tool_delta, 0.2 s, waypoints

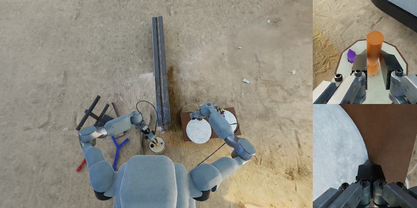R 331 1356 390, -6 99 8, -20 -9 98, 0. L -9 1325 163, 54 63 -56, -72 0 -70, 16. Camera 1516, -1 93 36, 100 1 0

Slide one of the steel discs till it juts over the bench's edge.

R501481504503500500500 L500500500500500500484
